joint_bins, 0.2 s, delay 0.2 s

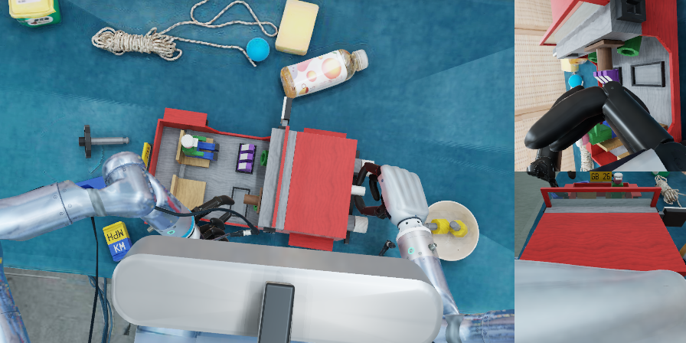R joints 52 -74 -6 -115 -35 72 -5, 376 -163 120, 2 86 -50, 100 -3 0, 16, tips -28 100 106, -50 113 131, -53 87 95, -55 85 65, -70 83 53. L joints -56 -80 -55 -94 -102 72 -11, 315 69 138, 79 -34 -52, -52 10 -85, 34, tips 22 98 118, 45 121 139, 38 76 82, 48 74 63, 62 70 51. Camera 222 6 1112, 17 2 -99, 12 -99 0

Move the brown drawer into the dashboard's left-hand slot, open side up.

128 128 128 128 128 128 128 0 128 128 128 128 128 128 128 128 128 128 128 128 128 128 128 132 124 129 130 131 123 132 85 128 128 128 128 128 128 128 128 128 128 128 128 128 128 128
